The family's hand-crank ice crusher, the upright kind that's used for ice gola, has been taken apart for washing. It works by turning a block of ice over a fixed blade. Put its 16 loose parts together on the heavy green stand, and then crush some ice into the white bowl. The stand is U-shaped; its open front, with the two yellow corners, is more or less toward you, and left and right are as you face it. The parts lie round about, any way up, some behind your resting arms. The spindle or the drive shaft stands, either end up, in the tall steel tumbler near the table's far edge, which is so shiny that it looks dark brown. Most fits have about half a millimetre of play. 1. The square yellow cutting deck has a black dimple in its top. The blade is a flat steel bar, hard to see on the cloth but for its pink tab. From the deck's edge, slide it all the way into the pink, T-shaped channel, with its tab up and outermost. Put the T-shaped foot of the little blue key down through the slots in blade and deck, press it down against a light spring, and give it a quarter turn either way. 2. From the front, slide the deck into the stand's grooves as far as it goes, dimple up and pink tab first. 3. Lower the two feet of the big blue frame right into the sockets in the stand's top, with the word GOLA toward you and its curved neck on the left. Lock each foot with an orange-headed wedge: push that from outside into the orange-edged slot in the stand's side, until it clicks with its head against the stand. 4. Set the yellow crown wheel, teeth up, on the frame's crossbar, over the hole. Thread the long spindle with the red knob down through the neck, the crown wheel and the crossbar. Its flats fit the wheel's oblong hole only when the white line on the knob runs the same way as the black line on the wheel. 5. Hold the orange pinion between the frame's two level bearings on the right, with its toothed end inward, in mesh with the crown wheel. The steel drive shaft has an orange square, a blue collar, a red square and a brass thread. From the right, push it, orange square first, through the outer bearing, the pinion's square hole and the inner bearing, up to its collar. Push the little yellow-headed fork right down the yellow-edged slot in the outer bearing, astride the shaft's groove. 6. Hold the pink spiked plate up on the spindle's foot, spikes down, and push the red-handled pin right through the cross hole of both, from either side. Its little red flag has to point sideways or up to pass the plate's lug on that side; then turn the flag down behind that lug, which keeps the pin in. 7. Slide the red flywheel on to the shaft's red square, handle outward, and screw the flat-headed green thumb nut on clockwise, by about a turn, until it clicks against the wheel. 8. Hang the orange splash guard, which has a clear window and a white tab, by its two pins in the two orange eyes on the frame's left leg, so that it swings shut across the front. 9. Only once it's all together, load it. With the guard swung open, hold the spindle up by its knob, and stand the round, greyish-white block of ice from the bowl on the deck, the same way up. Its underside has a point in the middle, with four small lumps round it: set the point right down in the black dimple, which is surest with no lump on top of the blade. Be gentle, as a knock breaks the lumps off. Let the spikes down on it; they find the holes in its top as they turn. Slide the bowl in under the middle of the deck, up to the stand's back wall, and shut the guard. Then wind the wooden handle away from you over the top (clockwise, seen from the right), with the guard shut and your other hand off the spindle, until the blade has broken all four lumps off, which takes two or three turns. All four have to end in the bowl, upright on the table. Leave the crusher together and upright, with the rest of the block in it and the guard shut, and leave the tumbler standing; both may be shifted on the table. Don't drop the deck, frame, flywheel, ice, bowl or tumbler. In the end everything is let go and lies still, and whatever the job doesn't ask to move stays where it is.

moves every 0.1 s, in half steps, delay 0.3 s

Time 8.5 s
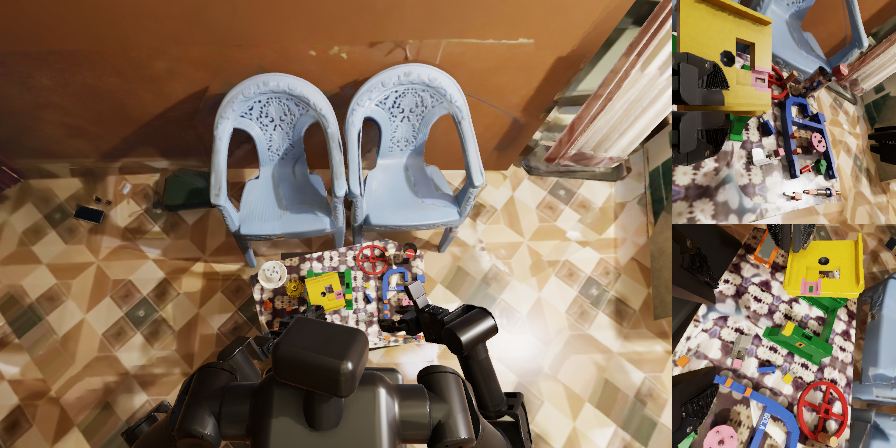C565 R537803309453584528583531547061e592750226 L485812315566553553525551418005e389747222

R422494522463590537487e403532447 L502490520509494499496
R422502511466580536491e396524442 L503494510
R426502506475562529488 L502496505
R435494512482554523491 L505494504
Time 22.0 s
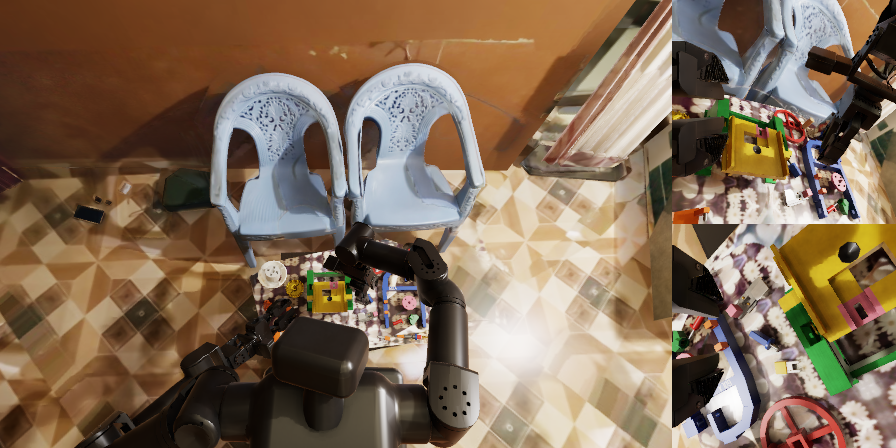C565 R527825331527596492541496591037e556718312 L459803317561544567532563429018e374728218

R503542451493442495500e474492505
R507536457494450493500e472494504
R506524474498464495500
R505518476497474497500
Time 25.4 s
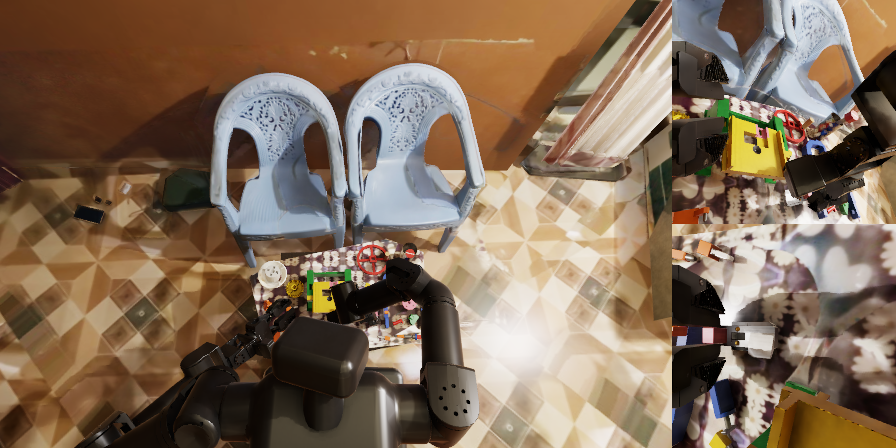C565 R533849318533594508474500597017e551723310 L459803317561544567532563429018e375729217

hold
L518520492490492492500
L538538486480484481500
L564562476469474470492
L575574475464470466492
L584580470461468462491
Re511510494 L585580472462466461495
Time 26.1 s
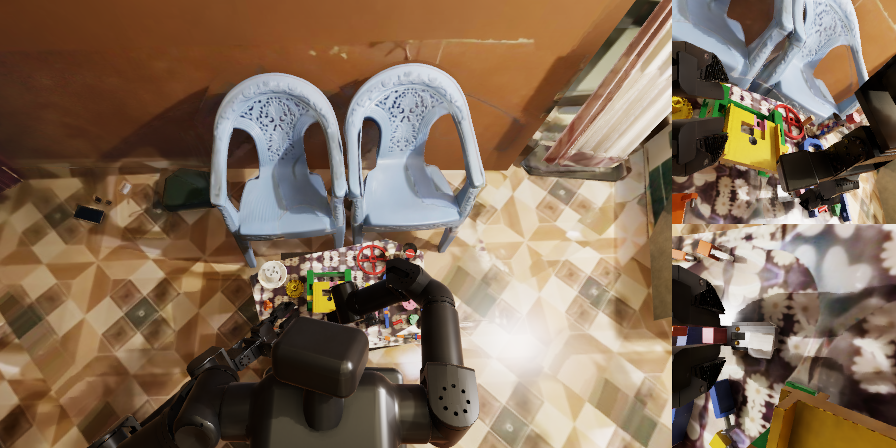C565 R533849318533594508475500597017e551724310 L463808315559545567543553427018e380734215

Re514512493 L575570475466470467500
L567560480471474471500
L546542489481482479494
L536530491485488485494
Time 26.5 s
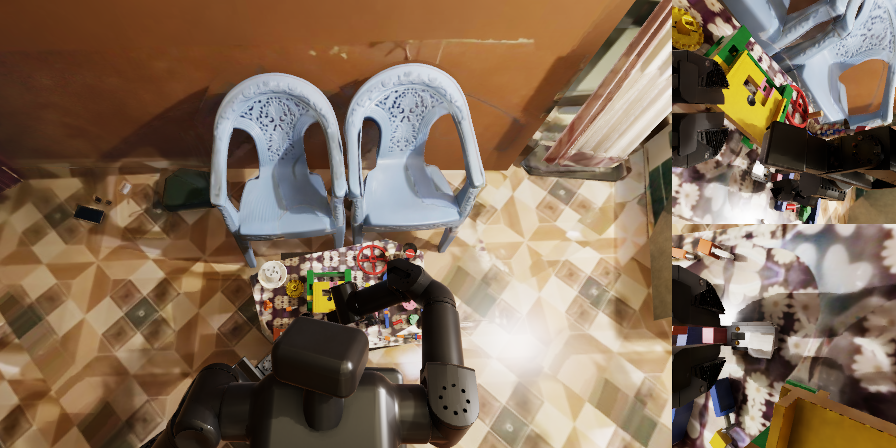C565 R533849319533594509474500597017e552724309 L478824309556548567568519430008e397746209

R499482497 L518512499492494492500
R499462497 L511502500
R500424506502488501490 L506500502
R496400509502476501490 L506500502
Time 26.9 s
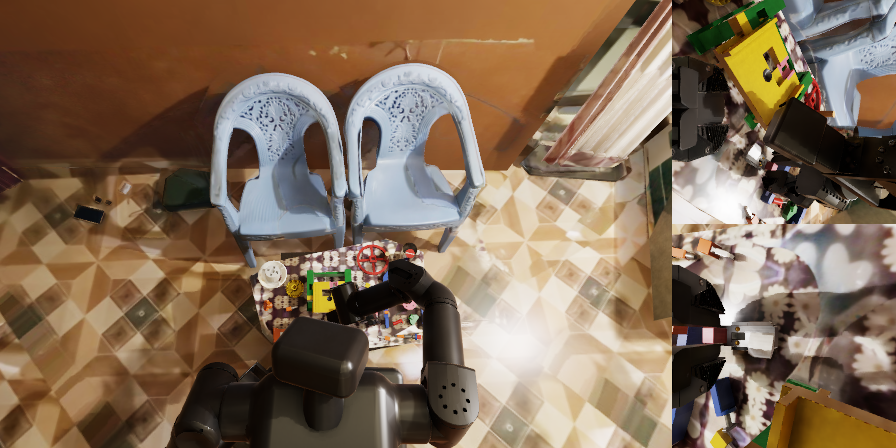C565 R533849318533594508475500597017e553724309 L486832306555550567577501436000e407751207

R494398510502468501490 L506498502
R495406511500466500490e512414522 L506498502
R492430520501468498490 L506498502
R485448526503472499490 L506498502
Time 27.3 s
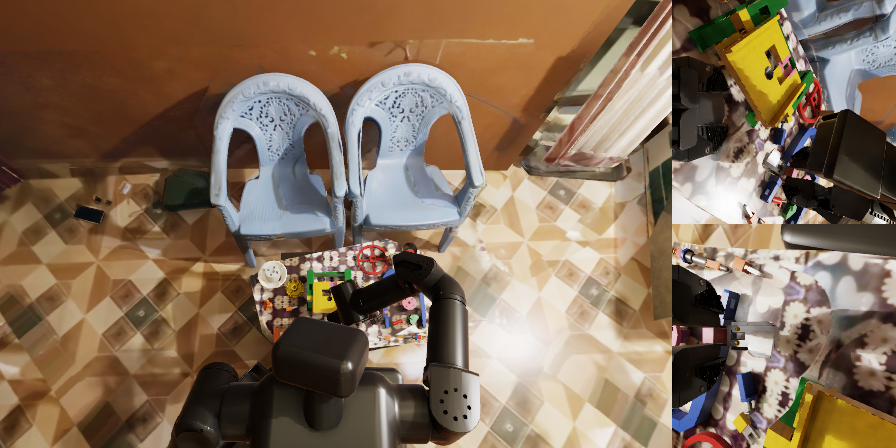C565 R532832318531594512462500593017e556713313 L486832306555550567577500437000e407751207

R474464537502470501490 L506498502
R470470546502470501490 L506498502
R459478563503466499490 L504498502
R450486575503462499490e471464503
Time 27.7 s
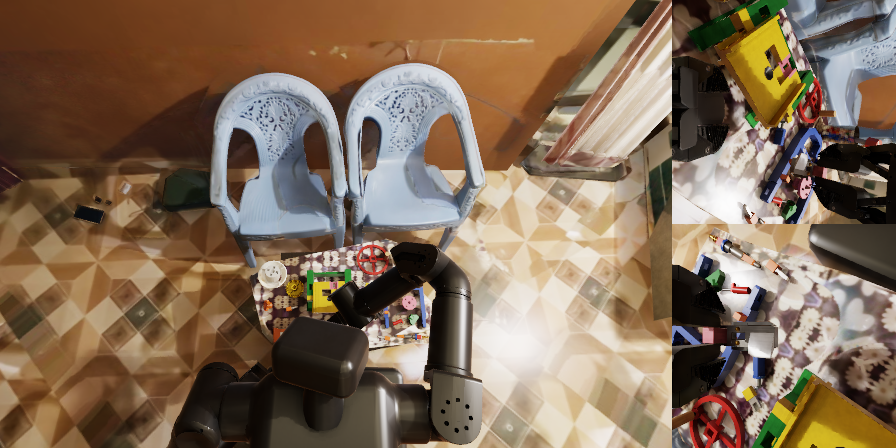C565 R529822321528594518446500584017e555700316 L487832306555550567577500437000e407751207

R438490593503458499490e476476501
R434496598501458498490
R426496606503454499490
R428494613504454500490e485508500
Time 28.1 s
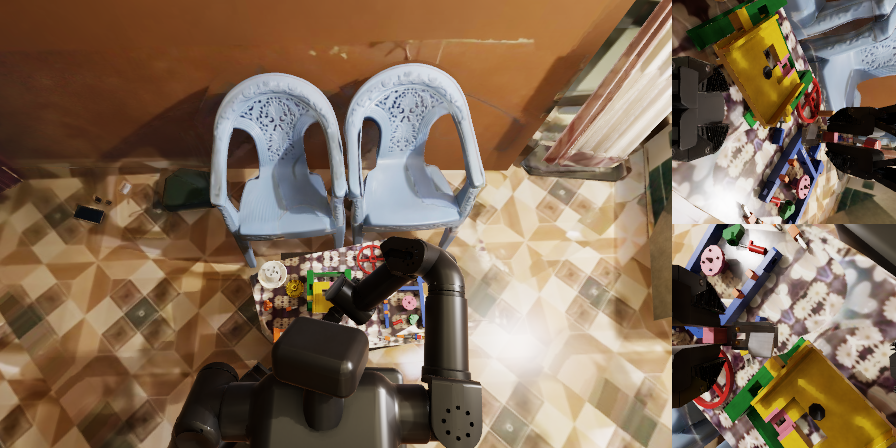C565 R519818333521595524425500567017e549691317 L487832306555550567578500437000e408751207

R432498606503456499490e502530501
R432506597503458499490
R445514577502464501490
R459520559502470501490
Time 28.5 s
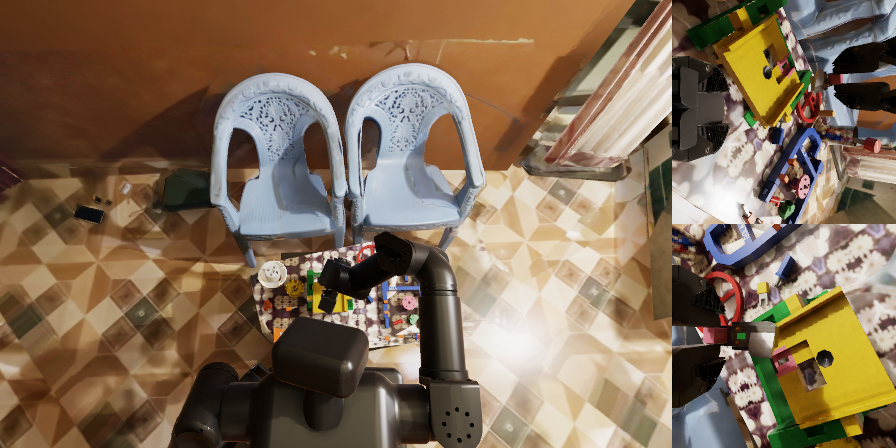C565 R503818353512594531407500537017e544690317 L487832306555550567578500437000e408751207

R477528536500478500490e506552496
R485530522500482500490
R495546507500482500490
R497558501502478501490
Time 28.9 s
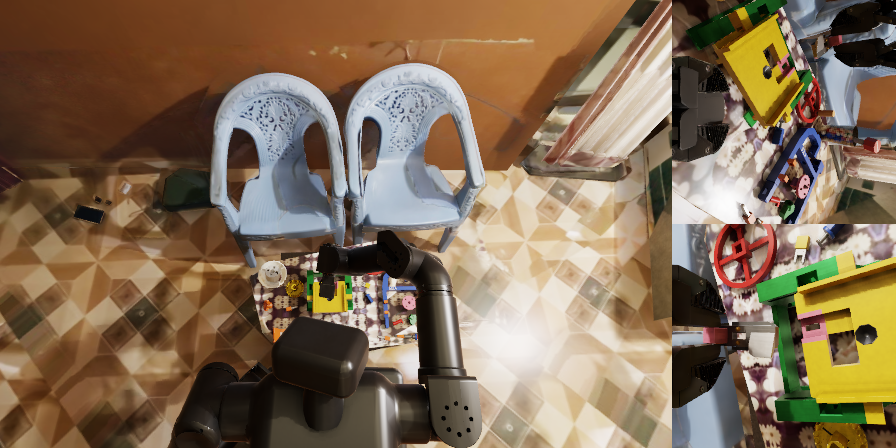C565 R493821366504594533401500512017e543698317 L487832306555550567578500437000e408751207

R503544493500486500490e515548491
R503520493500494500490e520534493
R499502493
R496500488
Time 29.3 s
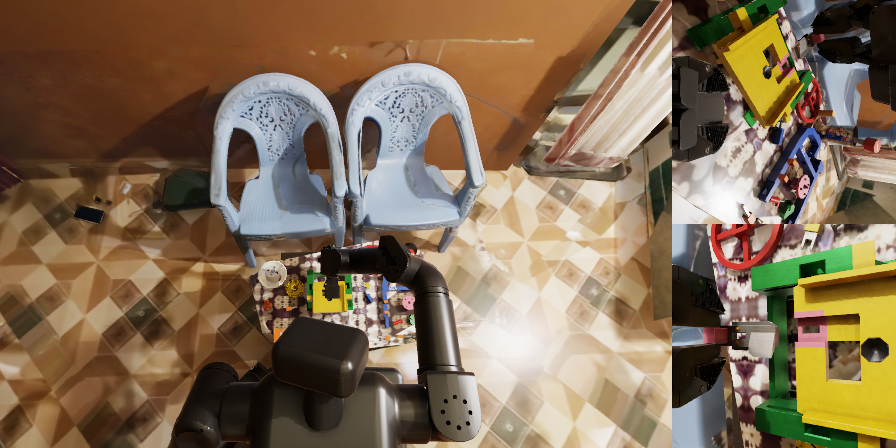C565 R492831367499594534400500498017e544707315 L487832306555550567578500437000e408751207

R499498493
Re512512496
R500496504e510512496
hold
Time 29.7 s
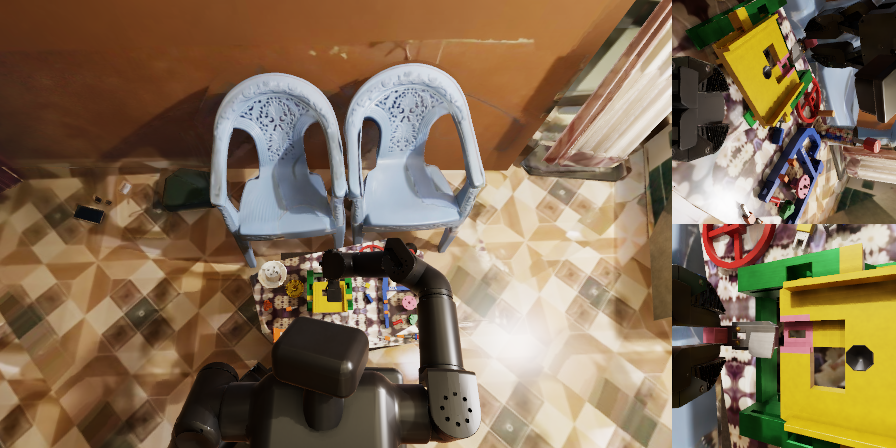C565 R492832365498594533400499497017e547711315 L487832306555550567578500437000e408751207

hold
hold
hold
R501498503503498499490 L503502508
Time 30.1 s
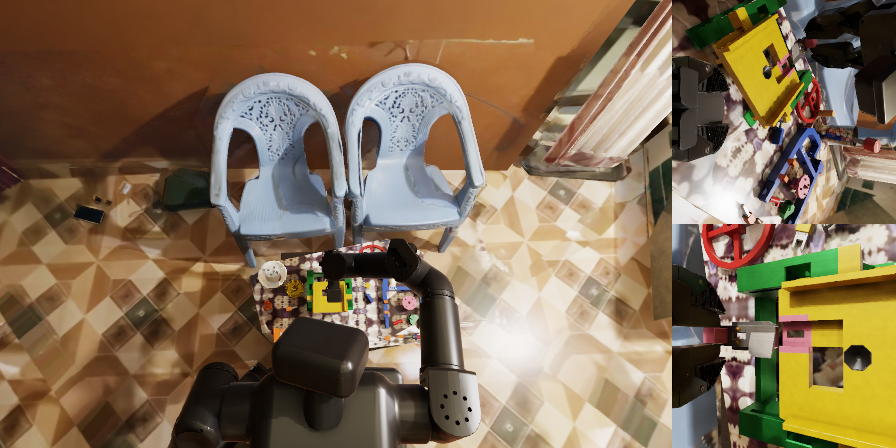C565 R492832365498594534400499497016e548712314 L487832306555550567578500437000e408752207

R500496504504496500490 L505506513
R501496503 L506508522502498501500
R503496503504498502490e524518495 L507512525
R501498503e527524492 L507510525
R499504493 L506508522
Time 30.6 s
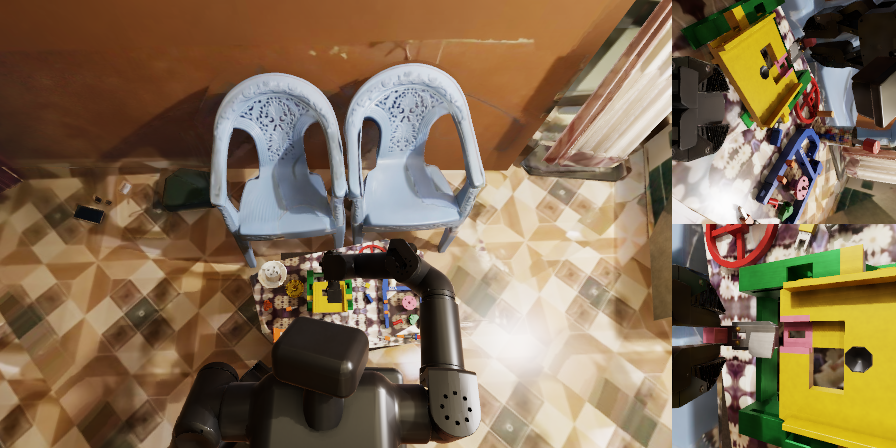C565 R492832365498594535400499495016e549712314 L488833308555550567578500437000e409753208

R493500495 L505506515
L504506512
Re509512495 L500506504
Re509512495
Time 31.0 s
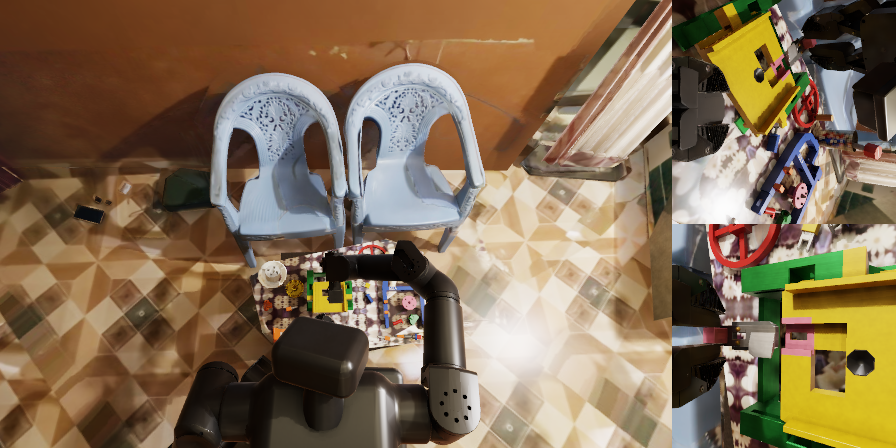C565 R492831365497593536400499495016e552715313 L489834313554550568578500438000e411755211

hold
hold
hold
hold
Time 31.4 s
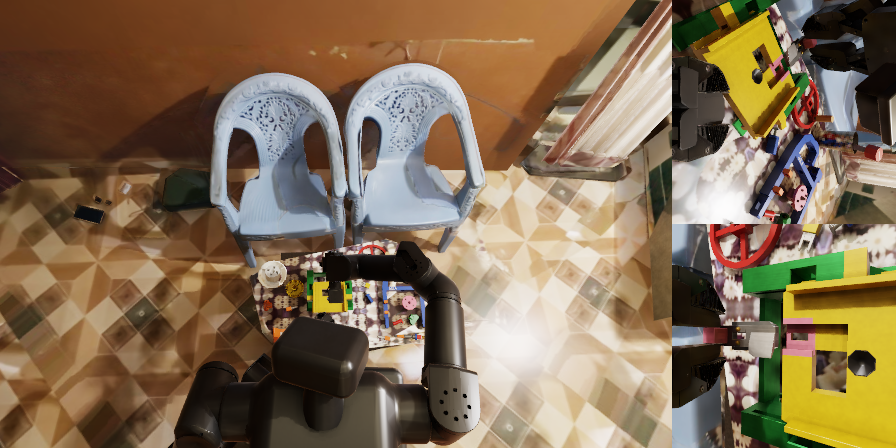C565 R492831366497593537400499494016e553716313 L490835314554550568578501438000e412756212

R502502494
R503502488
R500502485
R500502485e516516493
R500502485e518518492
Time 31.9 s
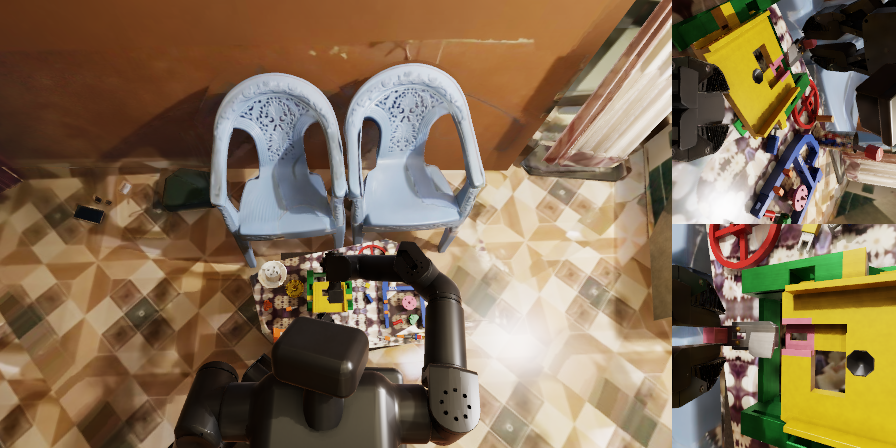C565 R492831365497593537400499495016e553716313 L490835314554550568578501438000e412756212

R499504482
R495502487
R497502486
R500502485497500501490
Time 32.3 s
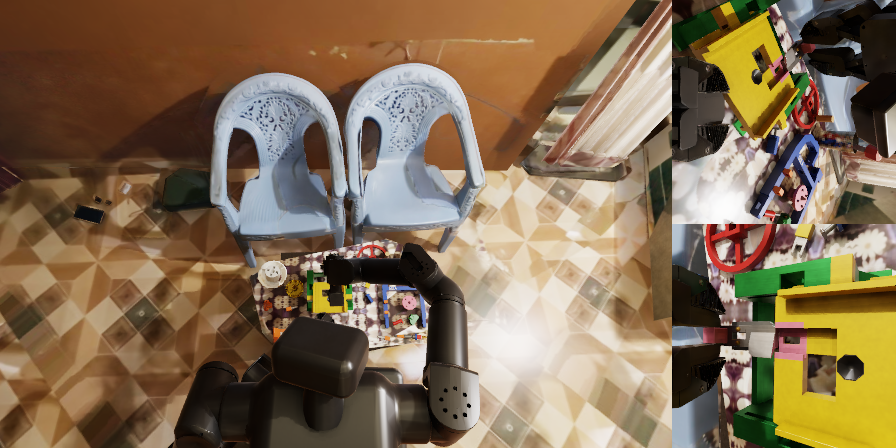C565 R493832363497593537400499495016e556718312 L490835314554550568578500438000e412756212

R500504485e512514492
R500502485e513518490
R499504482
R499504482
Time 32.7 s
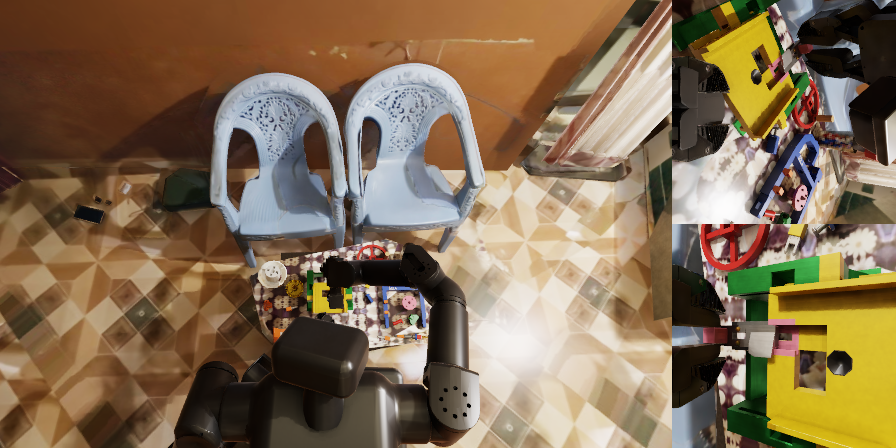C565 R492832361497593536400499494016e557719311 L490835314554550568578500438000e412756212

R501502483
R501502481
R500502485
R500502485
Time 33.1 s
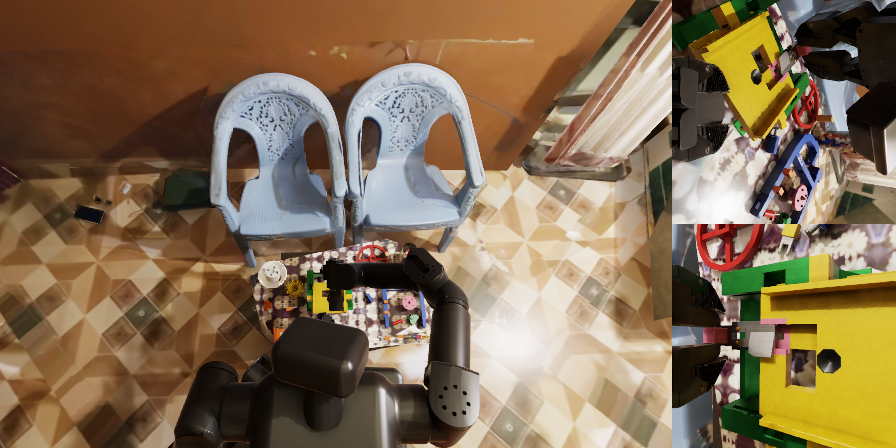C565 R492832358497593536400498495016e559721310 L490835314554550568578500438000e412756212

R501502483e513516490
R501504483e513518490
R500504478
R500500500500500500490
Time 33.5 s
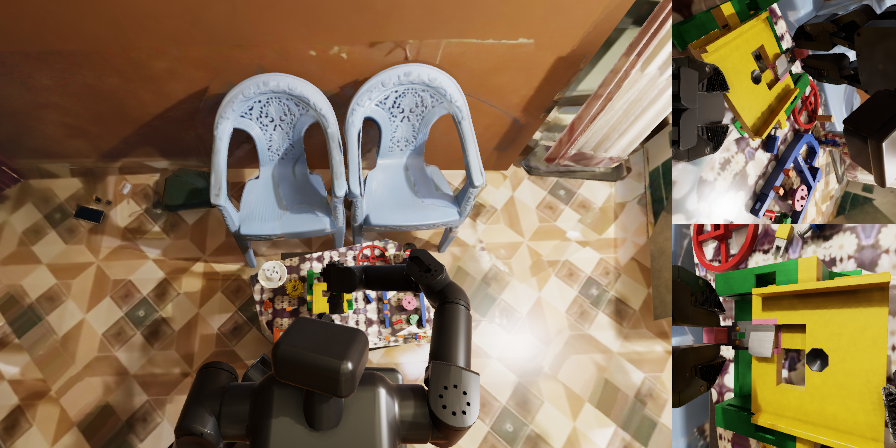C565 R492831356497593537400498495016e561721310 L490835313554550568578500438000e412756212

R500500500
hold
hold
hold
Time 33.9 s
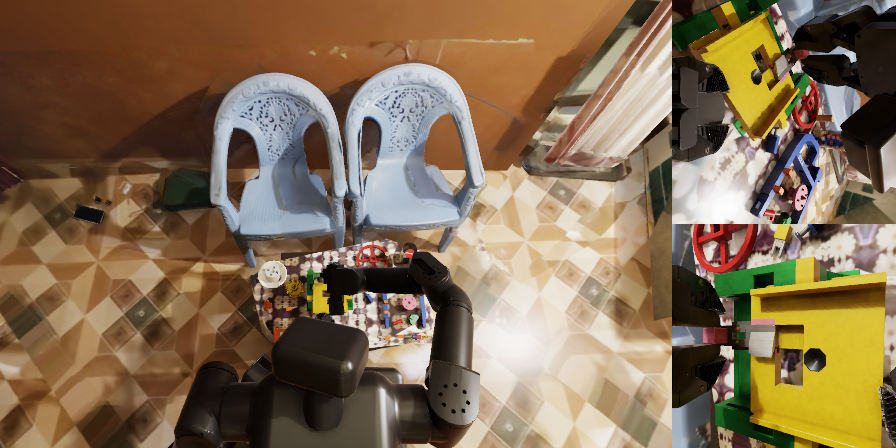C565 R492831356496593537400498495016e562723309 L490835313554550568578500437000e412756211

R500500494
R501502487
R501502483
R500500500
R500500500500500500490
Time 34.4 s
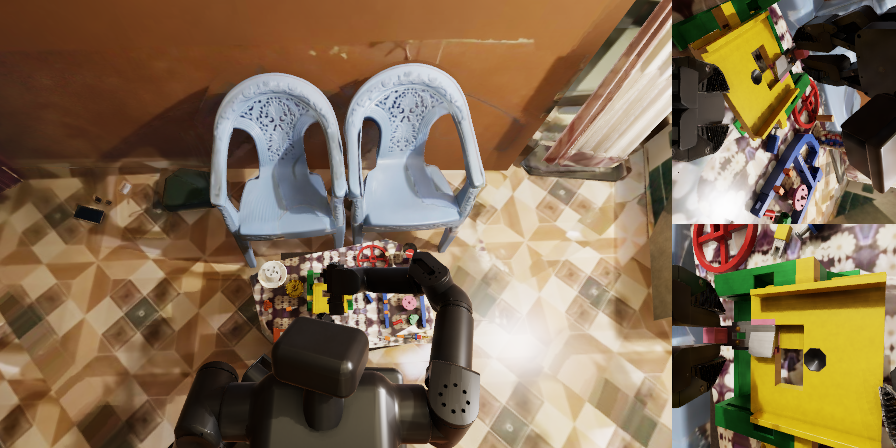C565 R492831356496593537400498495016e562723309 L490835313554550568578500437000e412756211

hold
hold
hold
hold
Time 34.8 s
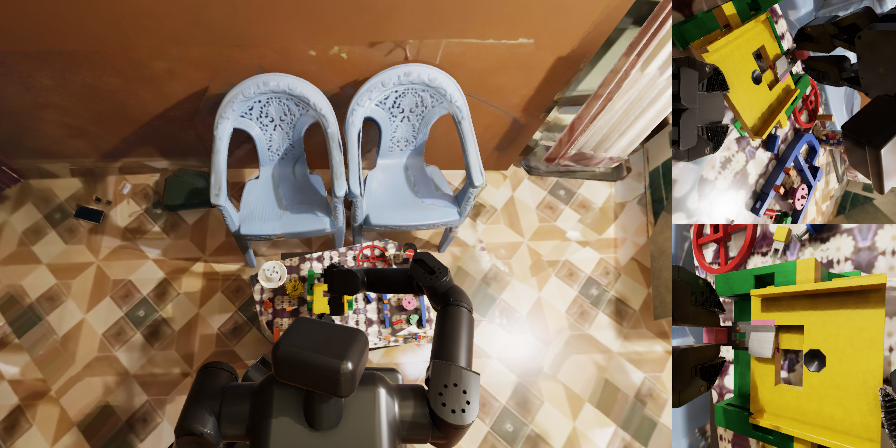C565 R493831355497593537400498496016e562723309 L490835313554550568578500437000e412756211

R500502500498500499490
R499504502496502498490
R498504504494502498490
R498504504
hold
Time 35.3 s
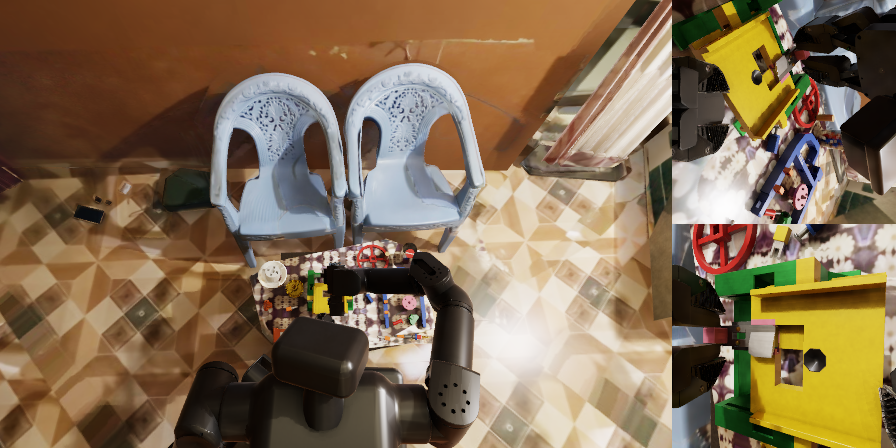C565 R493831355497593537400498496016e562723309 L490835313554550568578500437000e412756211

hold
hold
hold
R500500494
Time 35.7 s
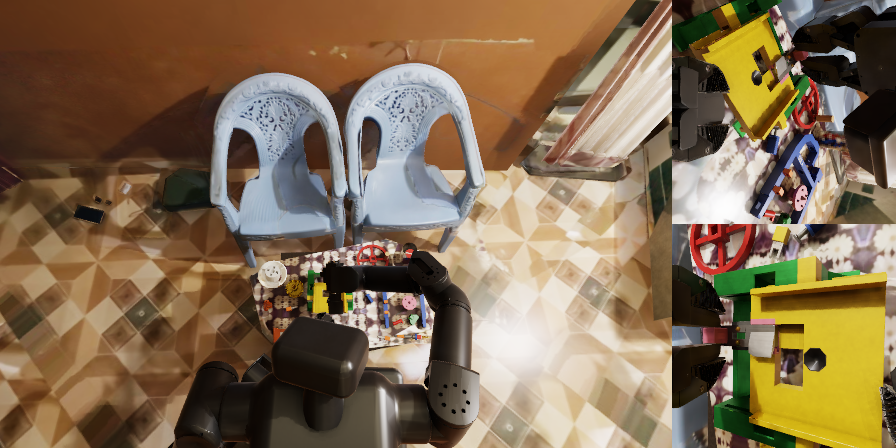C565 R493832356498594535400499497016e561723309 L490835314554550568578500438000e412756212

R500500489
R501500487
R501500487
R501500487
R501500487
R501500487e510514491
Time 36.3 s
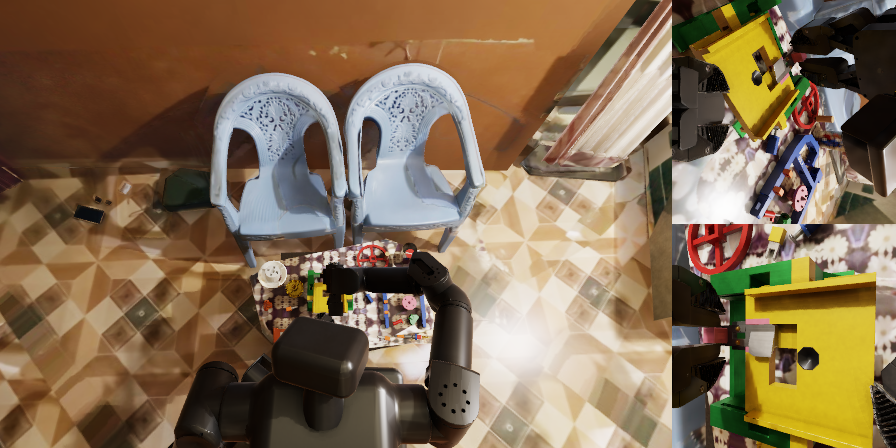C565 R493832354498594535400499497016e562723309 L490835314554550568578500438000e412756212

R501500487e510516491
R499502487
R499500487
R500500485
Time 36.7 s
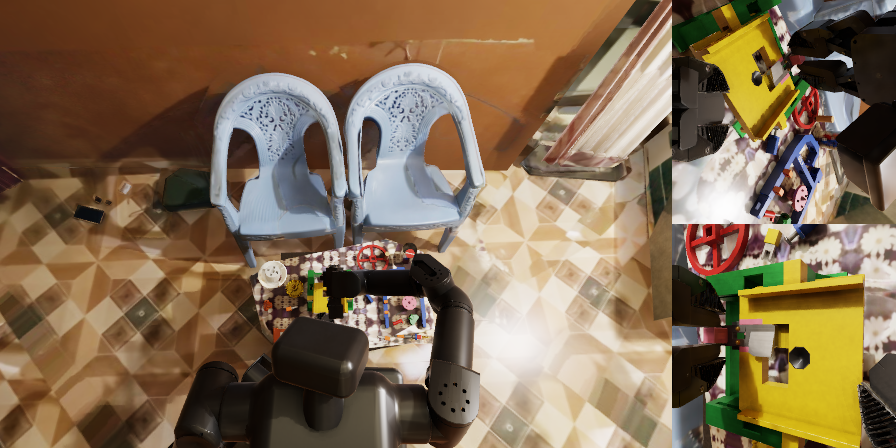C565 R493832352498593535400499497016e563724308 L490835314554550568578500438000e412756212

R501500487
R501500487
R502500486
R501502487
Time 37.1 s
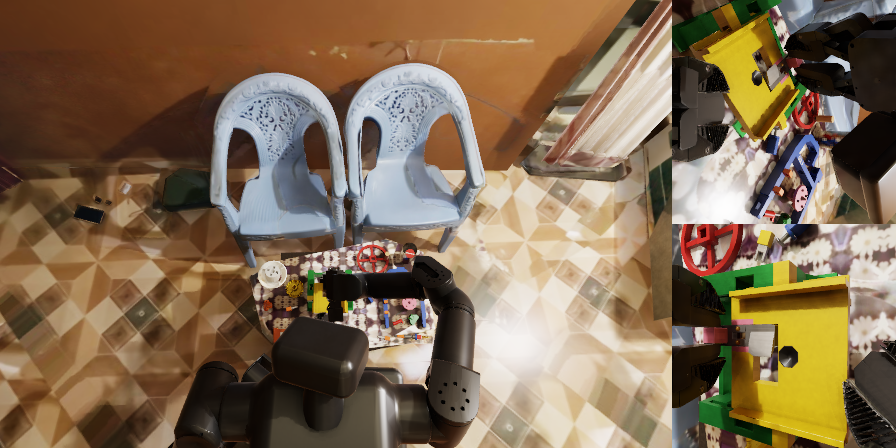C565 R493832350498594535400499497016e564725307 L490835314554550568578500438000e412756212

R500502489
R500500500500500500490
hold
hold
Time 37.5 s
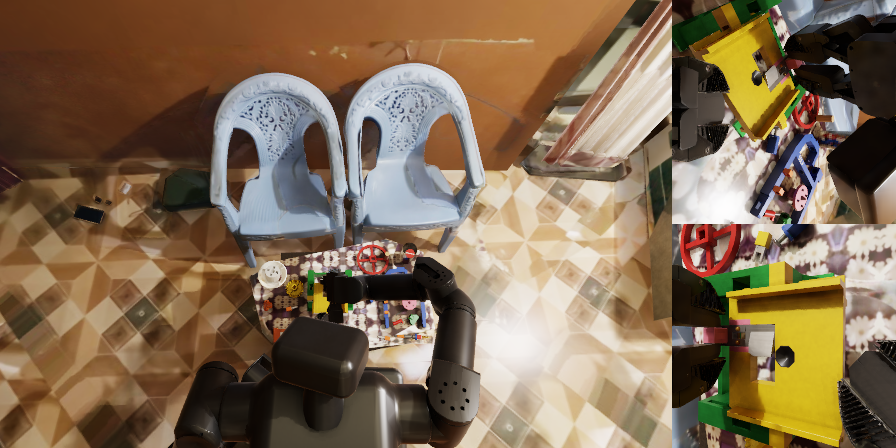C565 R493832349498593536400499497016e565726307 L490835313554550568578500438000e412756211

hold
L494492482
L487484462
L484488459
L486494466
R500500500500500500514 L492496484
R500500500500500500514 L494500493
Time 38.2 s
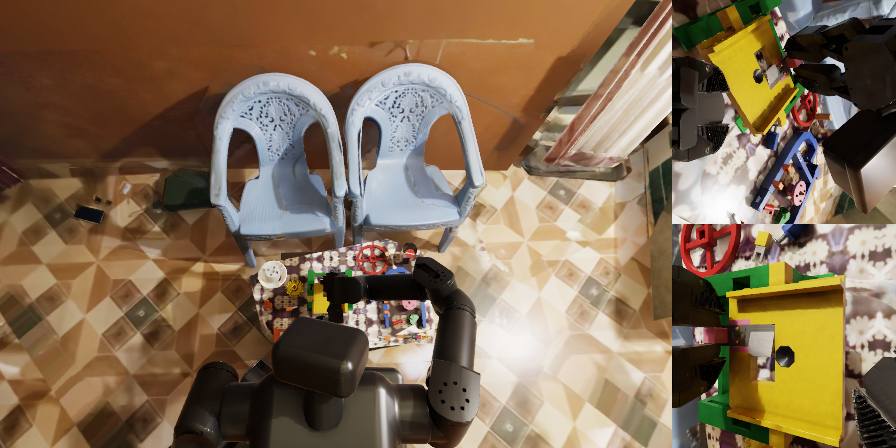C565 R493832349498593536400499497016e565726307 L489833310554549568578500438000e410754209

R500500500500500500513
R500500500500500500507
hold
hold
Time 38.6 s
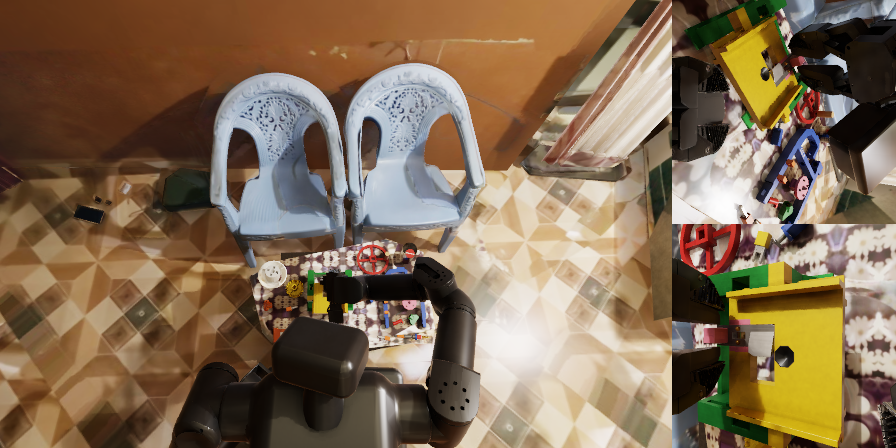C565 R493832349498593536400499497026e565726307 L488832307554550568578500438000e409752206

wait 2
R501478492
R502456484
R502450484500508506500
R507458483500516511500
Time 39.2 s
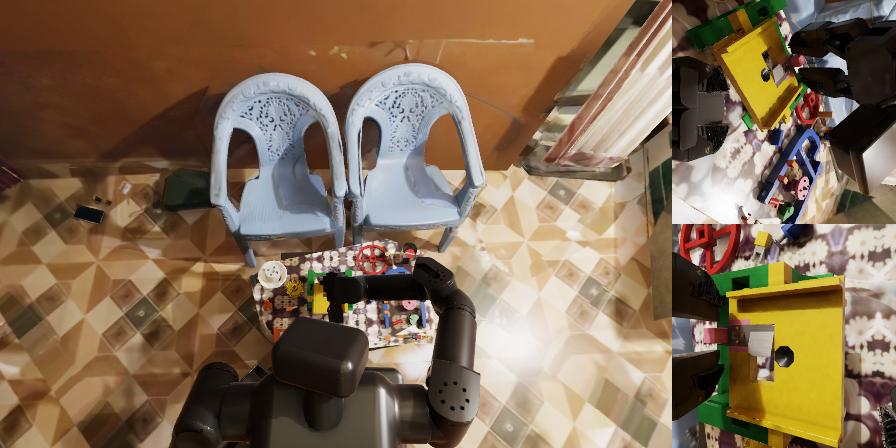C565 R493831348498593536400499497030e566726306 L487832307554550568578500438000e409752206

R518478482498530514500
R522492479496540520500
R529500477494550526500e551544450
R533502477492556529500e552546441
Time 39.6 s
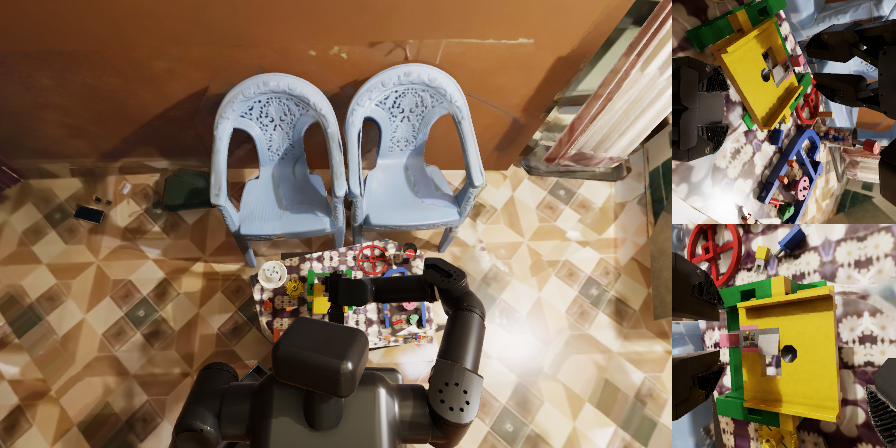C565 R495823345497593536400494506030e572725305 L487832307554550568578500438000e409752206

R536504476492558529500
R533504477494558530500
R533506477494558530500
R536508476492558529500
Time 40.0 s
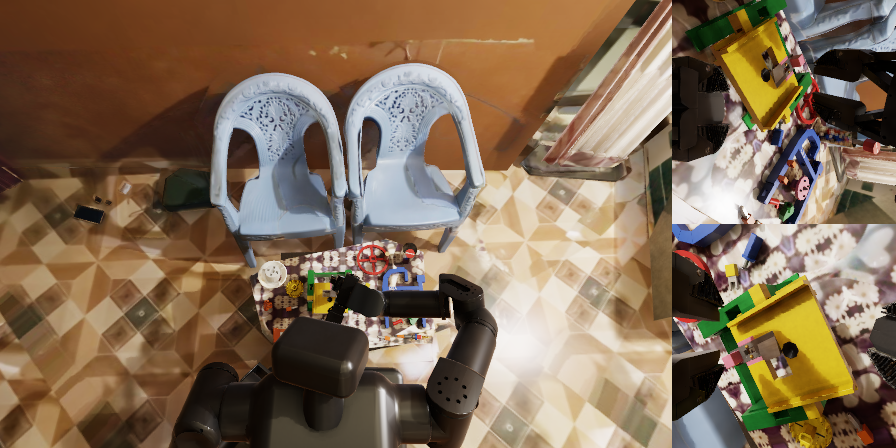C565 R502823342493594534411478541030e582732296 L487832307554550568578500438000e409752206

R533508479492558529500
R533510479495558528500
R532514481495558528500
R533520479492558529500
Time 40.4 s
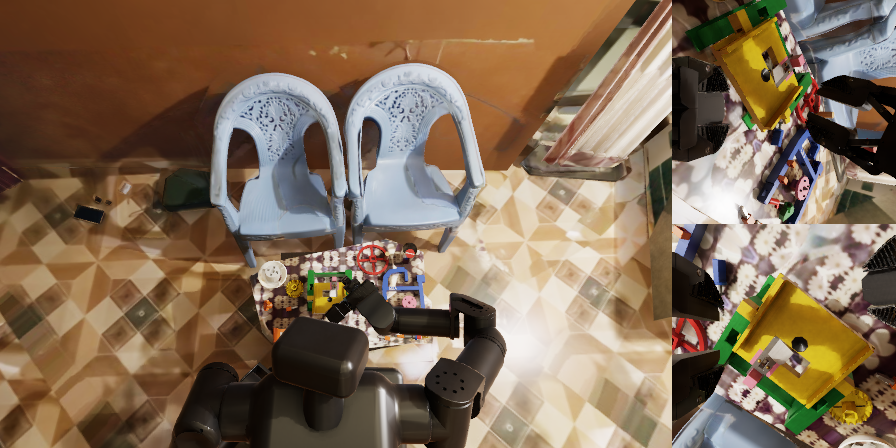C565 R510824338487593535446464576030e588740283 L487832307554550568578500438000e409752206

R533520483494560530500
R535522484495560528500
R534526481493560527500
R531526482492560529500
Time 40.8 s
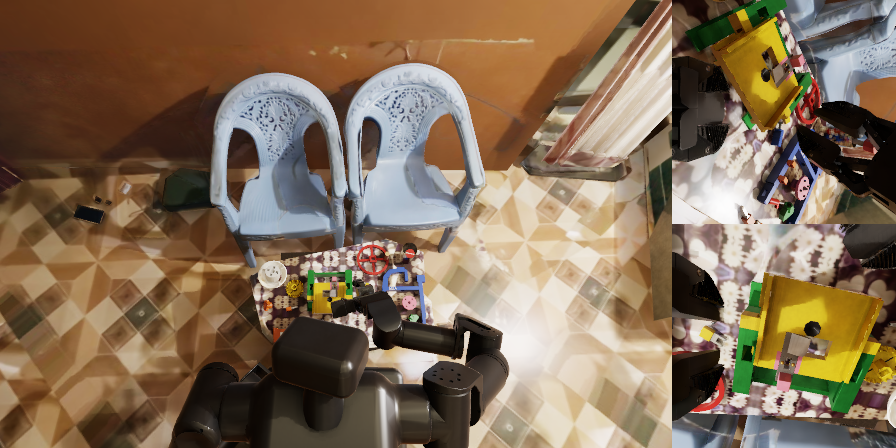C565 R515827334483591537484460590030e590746271 L487832307554550568578500438000e409752206

R533526483494560530495
R537526485495560528495
R535528482492560529495
R537528485492560529500
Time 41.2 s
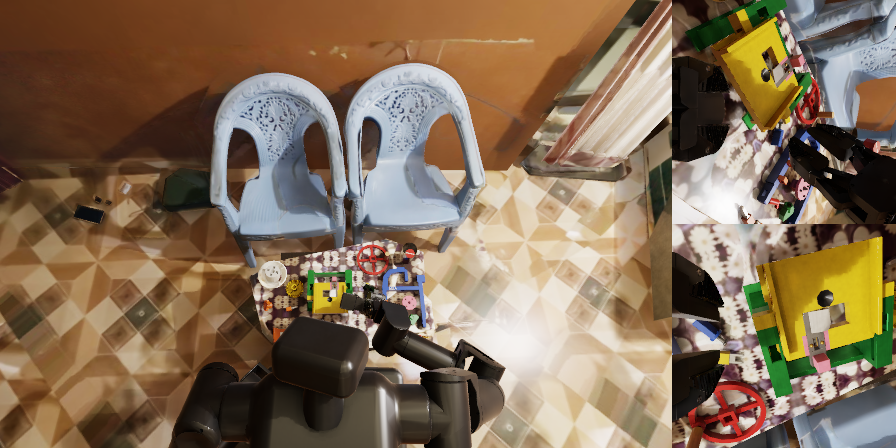C565 R521832331481589541530465589030e587754253 L487832307554550568578500438000e409752206

R537526485495554524500
R534522486494546519500
R522518489496532516500
R518512494498524510500
